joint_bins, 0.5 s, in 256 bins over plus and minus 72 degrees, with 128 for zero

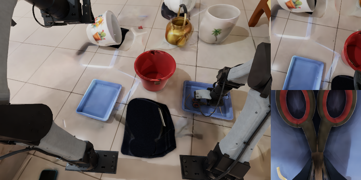R joints -20 130 66 -26 0 -104, 327 -348 16, -1 0 -100, 100 -10 -1, 13. L joints 1 96 123 -76 0 1, 400 236 495, 65 0 -76, 0 -100 0, 98. Camera -3 0 712, 51 11 -85, 6 -99 -9

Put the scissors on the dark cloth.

128 121 130 112 128 128 0 128 128 128 128 128 128 255
